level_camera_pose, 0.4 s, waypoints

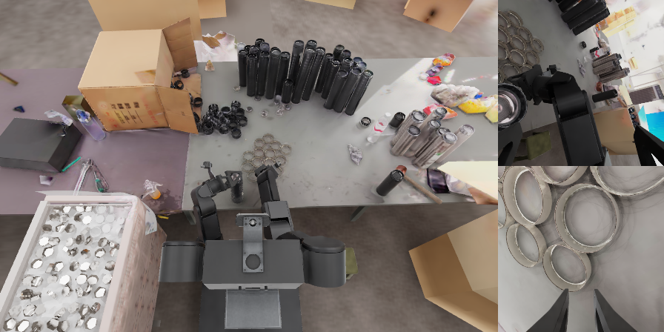R 62 1253 695, -26 89 37, 61 45 -65, 22. L -62 974 546, 74 27 61, 50 -83 -24, 99. Camera 1311, 0 85 52, 100 0 0
R516813424474589537561545435022 L484744386574527561550417476099

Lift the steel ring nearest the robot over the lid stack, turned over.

R515816424473591532559542431023 L491743389583518553533408480099
